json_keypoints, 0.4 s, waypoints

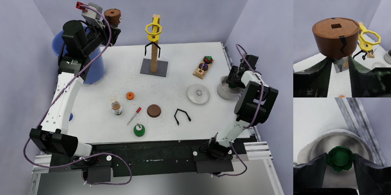R 380 -502 71, 50 -28 -82, -46 -89 2, 53. L 423 133 462, 83 -56 1, -56 -82 10, 31. Camera -158 35 957, 47 -2 -88, -5 -100 0
{"right": {"points": [320.2, -468.7, 169.7, 396.4, -469.6, 70.2, 362.7, -533.9, 71.5]}, "left": {"points": [323.9, 200.4, 460.9, 408.7, 111.9, 464.2, 437.3, 153.7, 458.9]}}

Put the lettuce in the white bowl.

{"right": {"points": [324.4, -470.2, 152.5, 393.3, -486.2, 54.3, 378.9, -514.8, 54.1]}, "left": {"points": [357.0, 233.3, 436.6, 462.9, 177.3, 424.4, 470.5, 195.7, 422.3]}}
